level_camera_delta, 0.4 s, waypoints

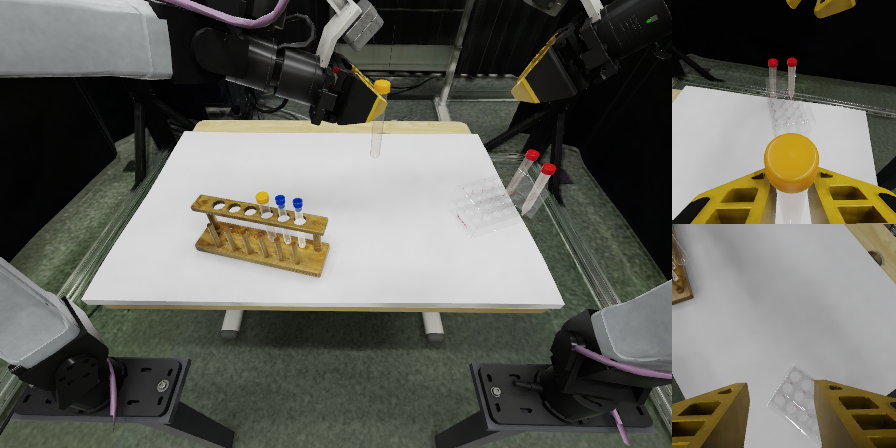R 248 187 405, -55 76 35, 54 0 84, 33. L 52 205 396, 92 38 13, 17 -6 -98, 15. Camera 466, -1 75 66, 100 1 0

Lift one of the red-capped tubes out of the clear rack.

R612596513500502501501 L330531474505504500494
